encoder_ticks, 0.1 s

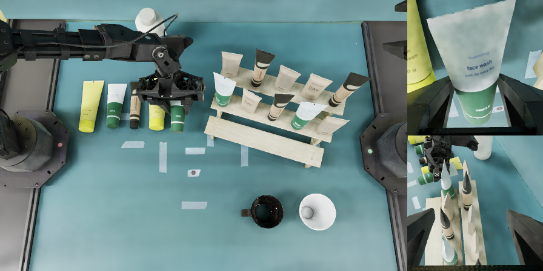R joints -24 -54 27 0 58 0, 90 -254 404, 33 80 -50, 92 -39 0, 62. L joints 22 15 19 -21 57 -51, 95 87 57, -26 -13 -96, -5 -99 15, 36. Camera -173 -2 778, 27 3 -96, 2 -100 -3
1776,1429,2353,2050,2706,2050,62,2294,2220,2259,1813,2695,1466,36

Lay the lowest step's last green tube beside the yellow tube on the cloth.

1776,1429,2353,2050,2706,2050,62,2325,2280,2234,1780,2711,1487,25
